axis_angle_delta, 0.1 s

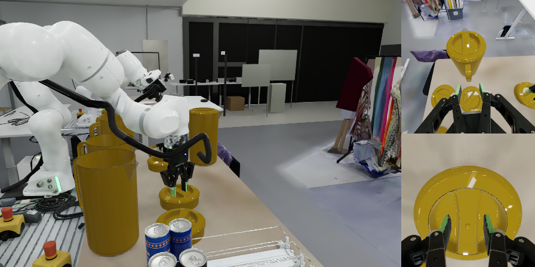R 504 -76 46, 0 0 -100, 86 52 0, 44. L 543 283 262, 64 3 -77, 4 -100 0, 51. Camera 352 -964 503, 24 93 -26, 97 -25 0

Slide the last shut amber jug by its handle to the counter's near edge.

right position: 0.0 0.0 1.3; rotation: 0.34 -0.82 -0.45 0.1; gripper: 4.4
left position: 0.8 0.0 -1.5; rotation: -0.21 -0.45 -0.87 0.1; gripper: 5.2
